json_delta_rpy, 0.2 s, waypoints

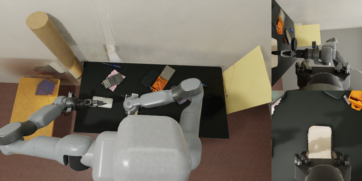R 301 10 45, 14 -3 -99, -13 -99 1, 77. L 275 201 287, 6 -99 11, -9 11 99, 80. Camera 63 -2 1274, 29 0 -96, 4 -100 1

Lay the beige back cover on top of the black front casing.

{"right": {"position": {"x": 0.4, "y": 6.5, "z": -4.6}, "rotation": {"roll": 0.2, "pitch": 0.0, "yaw": 0.2}, "grip": 0.75}, "left": {"position": {"x": -0.1, "y": -0.3, "z": -0.1}, "grip": 0.89}}
